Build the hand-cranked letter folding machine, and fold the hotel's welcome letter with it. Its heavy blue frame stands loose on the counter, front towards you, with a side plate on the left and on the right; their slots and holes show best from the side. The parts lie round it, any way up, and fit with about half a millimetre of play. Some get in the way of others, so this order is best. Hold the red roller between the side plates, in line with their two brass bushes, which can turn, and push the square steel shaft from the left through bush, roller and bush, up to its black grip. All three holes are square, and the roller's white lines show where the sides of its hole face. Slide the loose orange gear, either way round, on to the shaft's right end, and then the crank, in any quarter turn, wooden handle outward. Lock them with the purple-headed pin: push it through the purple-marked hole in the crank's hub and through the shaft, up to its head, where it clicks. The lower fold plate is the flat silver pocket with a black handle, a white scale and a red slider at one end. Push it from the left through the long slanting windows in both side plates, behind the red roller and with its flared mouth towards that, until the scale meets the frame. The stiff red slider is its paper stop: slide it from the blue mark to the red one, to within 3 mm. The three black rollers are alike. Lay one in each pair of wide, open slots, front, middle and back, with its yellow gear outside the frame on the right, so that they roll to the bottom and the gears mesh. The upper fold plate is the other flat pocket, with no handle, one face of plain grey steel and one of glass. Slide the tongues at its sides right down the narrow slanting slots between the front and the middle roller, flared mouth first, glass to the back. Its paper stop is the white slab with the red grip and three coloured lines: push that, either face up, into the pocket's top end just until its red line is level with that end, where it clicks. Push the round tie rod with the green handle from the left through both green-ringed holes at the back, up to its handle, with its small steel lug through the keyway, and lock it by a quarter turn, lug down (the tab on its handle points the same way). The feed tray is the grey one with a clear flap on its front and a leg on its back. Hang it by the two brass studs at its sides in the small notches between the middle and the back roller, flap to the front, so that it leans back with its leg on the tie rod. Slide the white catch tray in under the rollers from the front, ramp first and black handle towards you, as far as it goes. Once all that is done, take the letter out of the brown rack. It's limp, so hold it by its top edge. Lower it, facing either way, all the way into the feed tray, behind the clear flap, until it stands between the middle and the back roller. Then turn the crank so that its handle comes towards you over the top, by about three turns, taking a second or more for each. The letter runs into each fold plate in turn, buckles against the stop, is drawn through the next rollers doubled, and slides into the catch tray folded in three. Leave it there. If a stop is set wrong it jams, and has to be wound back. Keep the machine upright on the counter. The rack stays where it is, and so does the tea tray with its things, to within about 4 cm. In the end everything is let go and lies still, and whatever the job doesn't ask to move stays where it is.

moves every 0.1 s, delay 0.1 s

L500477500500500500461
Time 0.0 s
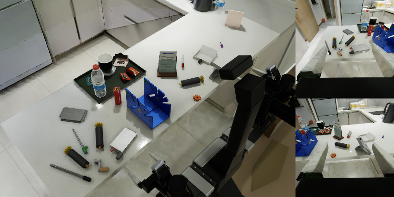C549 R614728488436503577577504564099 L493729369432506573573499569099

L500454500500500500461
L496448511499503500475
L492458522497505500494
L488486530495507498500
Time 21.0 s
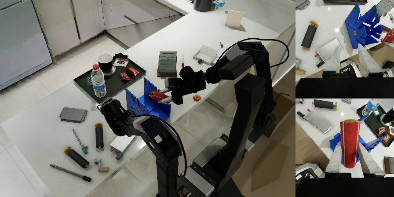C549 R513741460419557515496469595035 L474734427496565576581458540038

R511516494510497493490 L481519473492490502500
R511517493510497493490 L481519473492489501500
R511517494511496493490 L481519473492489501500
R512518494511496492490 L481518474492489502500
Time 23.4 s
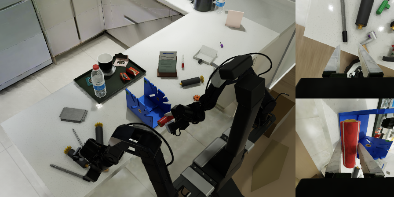C549 R521770452438566543458426552036 L440766380455587520538498592038

R498504500 L496502497
R500502500 L498501499
L498500500
hold
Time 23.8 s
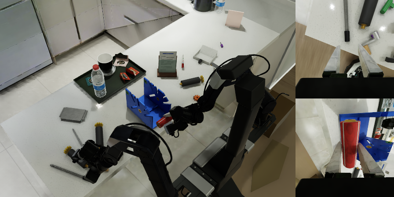C549 R521772452439566544457426552036 L440767379455587519537499593038

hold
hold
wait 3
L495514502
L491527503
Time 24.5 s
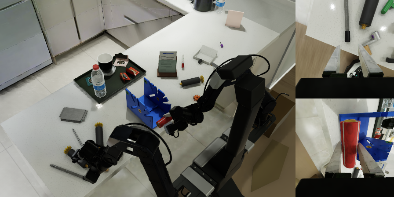C549 R521772452439566544457426551036 L439767380454587519537499593038

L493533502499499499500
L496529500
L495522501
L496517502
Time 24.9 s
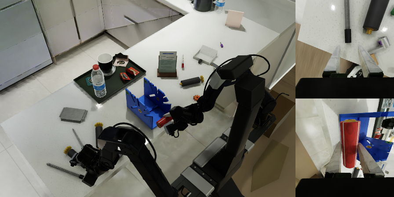C549 R521772452439566544457426551036 L435778381454587518537500593038

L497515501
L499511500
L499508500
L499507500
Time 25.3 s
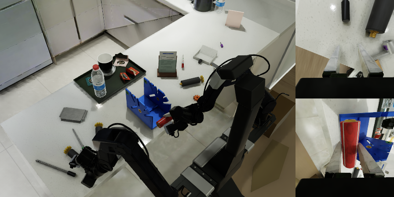C549 R521772452439566544457426551036 L434783382454587518537500593038

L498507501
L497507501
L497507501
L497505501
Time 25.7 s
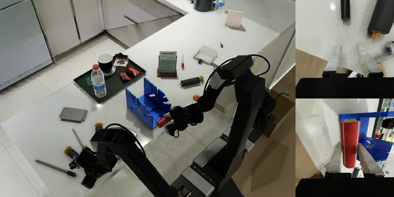C549 R521772452439566544457426551036 L433785382454587518537500593038

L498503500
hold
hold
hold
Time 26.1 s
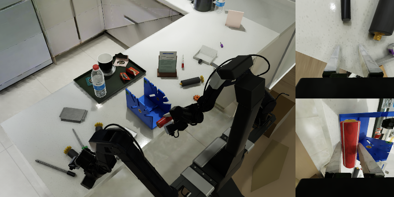C549 R521772452439566544457426551036 L432786382454587518537500593038

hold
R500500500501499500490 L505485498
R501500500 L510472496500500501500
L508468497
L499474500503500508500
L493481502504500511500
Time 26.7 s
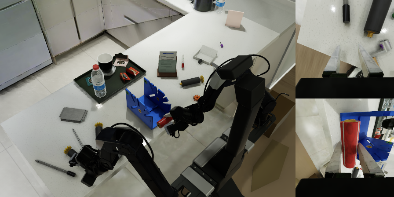C549 R521772452439566544456426550036 L433776381450584520536500593038

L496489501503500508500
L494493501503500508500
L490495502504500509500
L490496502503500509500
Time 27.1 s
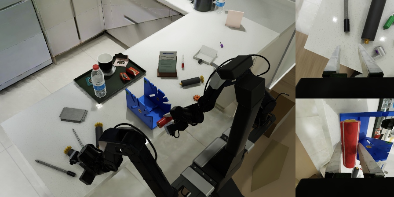C549 R521772452439566544456426550036 L429772382439575524536500593038

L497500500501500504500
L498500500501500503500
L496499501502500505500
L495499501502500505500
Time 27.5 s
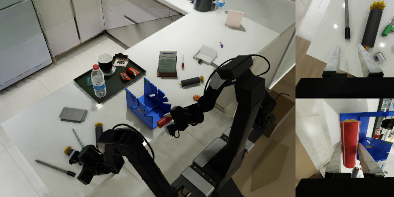C549 R521772452439566544456426550036 L427770383433569526536499593038

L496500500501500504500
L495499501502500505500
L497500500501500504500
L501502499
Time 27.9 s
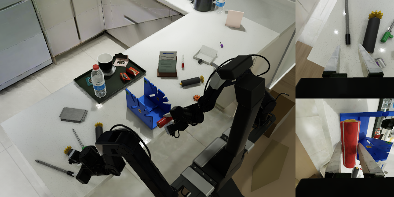C549 R521772452439566544456426550036 L424770384429564528536499593038

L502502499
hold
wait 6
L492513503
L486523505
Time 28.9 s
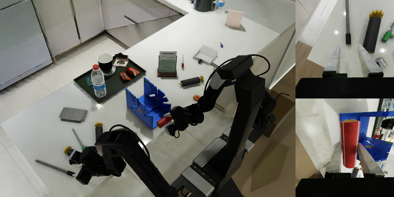C549 R521772452439566544456426550036 L424771384428564528536500593038

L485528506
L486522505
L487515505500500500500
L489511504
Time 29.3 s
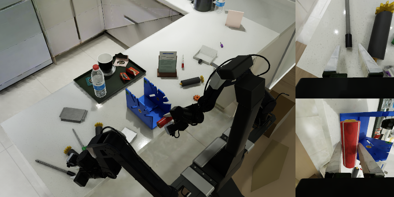C549 R521772452439566544456426550036 L419781386429565527536500593038

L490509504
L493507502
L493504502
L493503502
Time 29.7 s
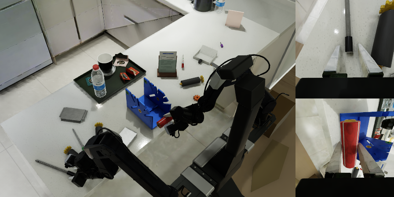C549 R521772452439566544456426550036 L417784387430566527536500593038

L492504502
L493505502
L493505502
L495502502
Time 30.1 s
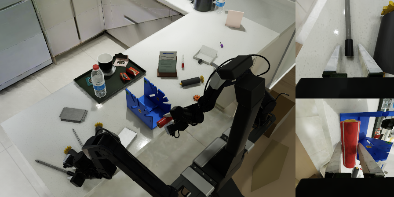C549 R521772452439566544456426550036 L415786388429565527536500593038

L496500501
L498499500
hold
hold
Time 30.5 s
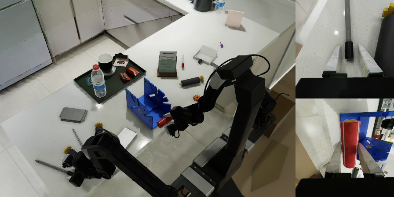C549 R521772452439566544456426550036 L414786388429565527536500593038

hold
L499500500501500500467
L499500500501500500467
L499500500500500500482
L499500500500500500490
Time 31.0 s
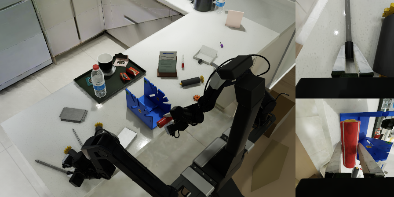C549 R521772452439566544456426550036 L414786388429565527536500593017

L499499500500500500490
L500499500500500500490
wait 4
L500486500
L500471500
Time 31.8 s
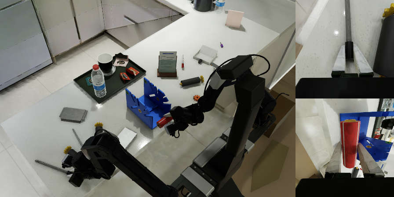C549 R521772452439566544456426550036 L414786388429565527536500593017

L499459501
L495465502502501504490
L494463504502507507490
L498462504500511507490
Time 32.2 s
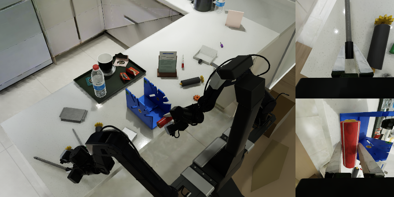C549 R521772452439566544456426550036 L415776387431566528538501592017

L498463503500509507490
L500473509501512510490
L505485513501516511490
L511495515500517510490
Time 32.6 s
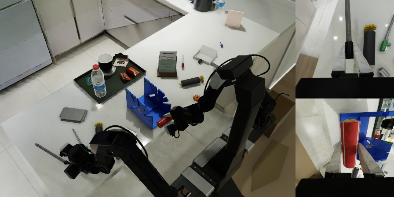C549 R521772452439566544456426550036 L416765391431559542556507582017

L512499515499517509490
L512499517499518509490
L511498517500518510490
L511498517500518510490
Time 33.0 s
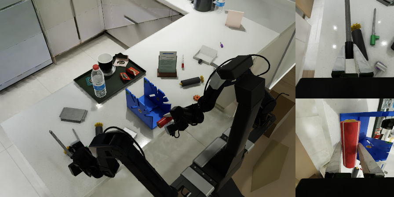C549 R521772452439566544456426550036 L421766396436553556572515568017

L512500517500518510490
L512499517500518510490
L512499517500517510490
L512499517500517510490
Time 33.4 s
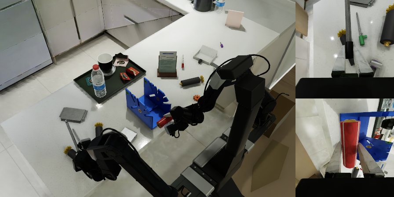C549 R521772452439566544456426550036 L427767403448546572585527545017

L512499517500518510490
L513499518500519509490
L512498519500519510490
L512498519500518510490
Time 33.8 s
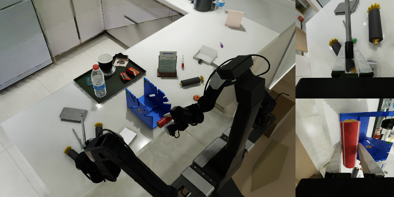C549 R521772452439566544456426550036 L432768409462542583590539521017

L513499519500518509490
L513499519499519509490
L512498519500519510490
L512498519500519509490
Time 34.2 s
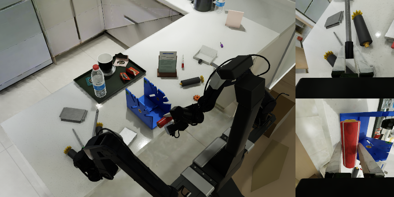C549 R521772452439566544456426550036 L437769414477540589587548500017

L513499519500519509490
L513499520500518509490
L513499520500518509490
L514498519500519509490
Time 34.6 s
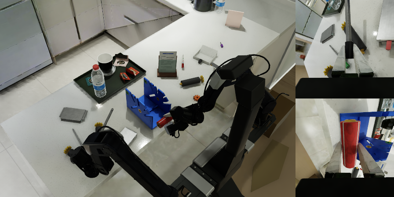C549 R521772452439566544456426550036 L443770421498541591576560475017

L513498519500519508490
L512498518500517508490
L510498516500515507490
L509498513500513505490
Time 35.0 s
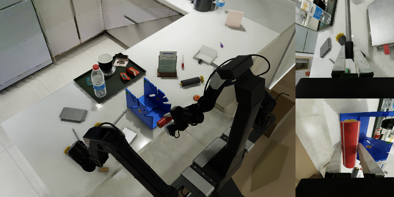C549 R521772452439566544456426550036 L448771426514543589561567458017

L505497509501507502490
L504496509501506502490
L506497509501507503490
L507497510501508503490
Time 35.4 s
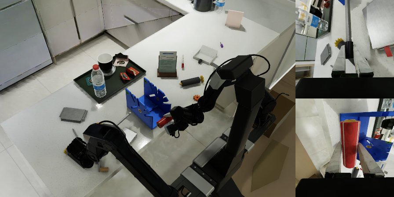C549 R521772452439566544456426550036 L449771428520545587555569452017

L507497509501508503490
L506497509501508503490
L505497508501506502490
L503497506502503501490
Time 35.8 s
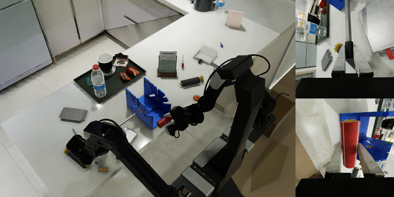C549 R521772452439566544456426550036 L451772431526546585547570447017

L502497504
L502497503
L502497502
L502497502
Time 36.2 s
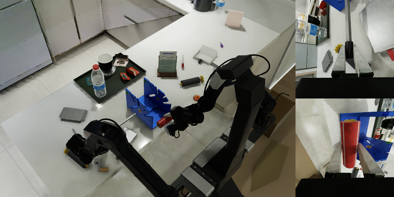C549 R521772452439566544456426550036 L451772431527546585546571447017

L502498502
L501498501
hold
hold
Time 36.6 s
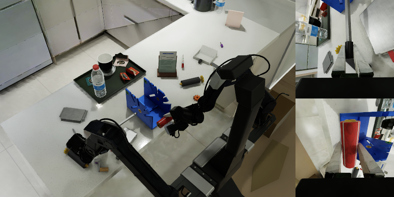C549 R521772452439566544456426550036 L451771432527545585546572447017

hold
R496499503
R493498506499500499490
R492498507
R493499509
R494501508
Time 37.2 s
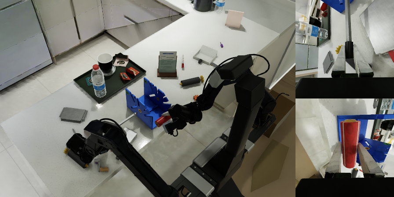C549 R519771453438566543456426550036 L451771432527545585545572447017

R495502507
R495502507
R496503506
R496503506
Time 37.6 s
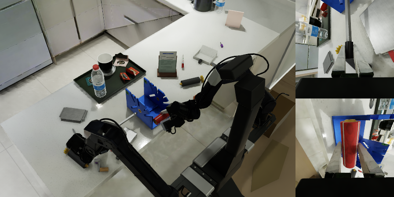C549 R517770456438566543456426551036 L451771432527545585545572447017

R496503507
R495502507
R494502507
R496502505
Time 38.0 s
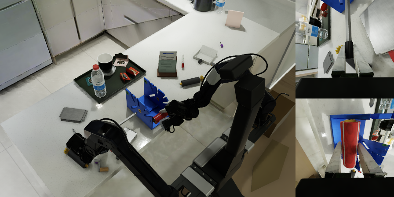C549 R515770458439566543456426550036 L451771432527545585545572447017

R498502502
R499502501
R499502501
R499502501
R499502501
hold
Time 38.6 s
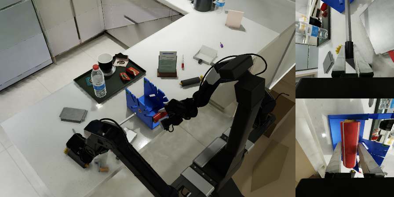C549 R515770458439566543456426551036 L451771432527545585545572447017

hold
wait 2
R493500509 L501500501
R486501517 L502499503500501499490
R481500522 L502499503
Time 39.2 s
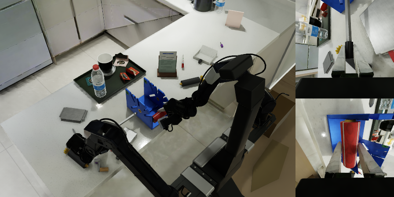C549 R513771460439567543455426550036 L451771432527545585545572447017

R481500522 L503499504
R483500520 L503500504500501499490
R486501516 L502500504
R489501513 L501499503
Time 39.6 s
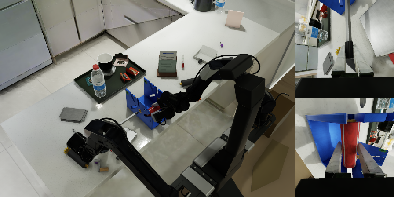C549 R505771469439566543456426551036 L452770433529545585546571447017

R494501507 L501500502
R496500506 L501500502
R496501506
R495501507
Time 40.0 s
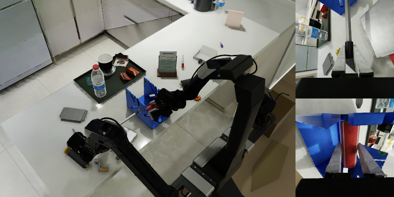C549 R503772472439566543455426551036 L453770433529545585546571447017

R495500506500501500490
R496501506
R496501505
R496501505
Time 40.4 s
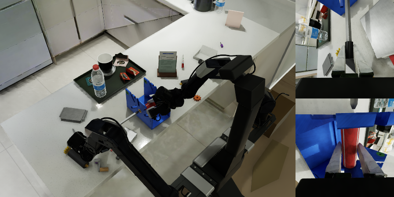C549 R501771474439566544456426551036 L453770433529544585546571447017

R498501503
hold
hold
hold
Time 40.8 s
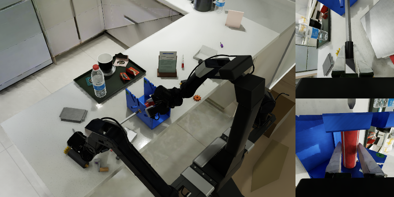C549 R500771475439566544456426551036 L453770433529544585546571447017

R501500500 L501501502
R501499500 L503500504
L506500505
L508501505
L506501502
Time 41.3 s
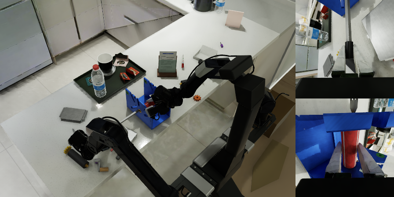C549 R500771475439566544456426551036 L453770435528545585546571447017

L507500503
L510500505
L510500506
L513499507500503499490
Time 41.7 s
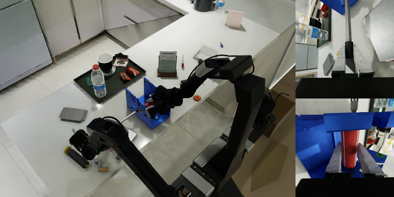C549 R500772475439566544456426551036 L453770435526545585546572448017

L515499509500504499490
L516499509501504498490
L516498508501504498490
L516498507501504498490
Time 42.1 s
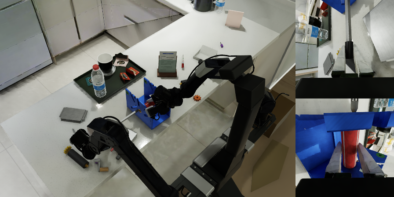C549 R500772475439566544456426551036 L453771436525546585547571448017

L516498507501505498490
L517498507501505497490
L516498508501505498490
L516498507501505498490
L516498507501505498490
L516498507502505498490
L516498507502505498490
L516498507501505498490
L517498507501505497490
L516498507501505498490
L516497508502505498490
L513498505501505498490
L510498501501504498490
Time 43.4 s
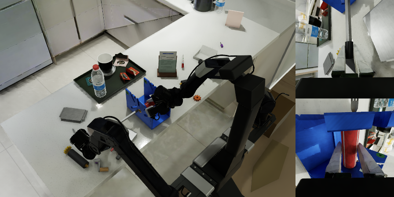C549 R500772475439566544456426551036 L453771436525546585546572448017

L511498502501504498490
L508499500501504498490
L506499498501503498490
L505499497501502497490
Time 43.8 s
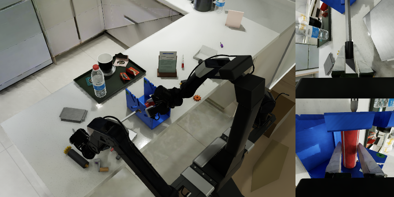C549 R500772475439566544456426551036 L453770436526546585545572447017

L502500495
L500500494
L496501494499500500490
L496500496
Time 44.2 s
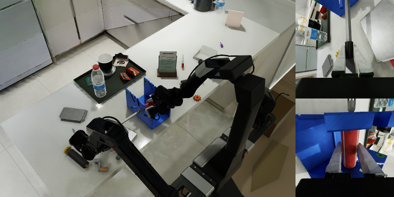C549 R500772475439566544456426551036 L454771434529545584546571446017

L497500497
L498500498
L498500498
L498500498
L498500498
hold
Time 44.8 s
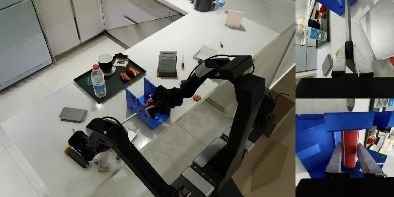C549 R500772475439566544456426551036 L454771434529546584546571446017

hold
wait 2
R500499500 L501500502
L501500505
L504500506
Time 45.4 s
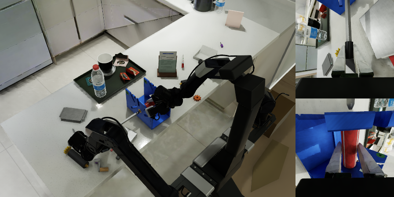C549 R500772475439566544456426551036 L453771434528546584546571446017

L507500507
L510500507
L510500506
L508500505
